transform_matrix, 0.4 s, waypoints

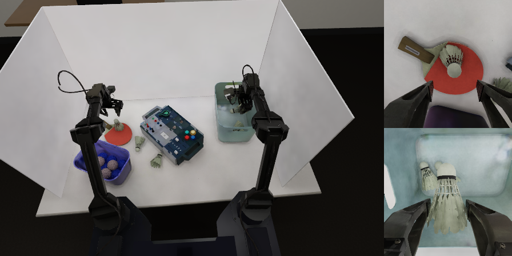R 490 -325 201, 0 -1 -100, 100 -4 0, 52. L 534 380 138, -1 0 -100, -10 -99 0, 59. Camera -186 -22 1054, 55 -3 -83, -6 -100 0
right matrix: 0.038 0.999 0.000 0.490 0.999 -0.038 -0.006 -0.325 -0.006 0.001 -1.000 0.201; gripper: 0.052
left matrix: 0.995 -0.103 -0.005 0.534 -0.103 -0.995 -0.004 0.380 -0.005 0.004 -1.000 0.138; gripper: 0.059

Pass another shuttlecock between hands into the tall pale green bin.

right matrix: 0.040 0.999 0.001 0.490 0.999 -0.040 -0.003 -0.325 -0.003 0.001 -1.000 0.201; gripper: 0.070
left matrix: 0.995 -0.104 -0.008 0.533 -0.104 -0.995 -0.007 0.379 -0.007 0.008 -1.000 0.119; gripper: 0.060
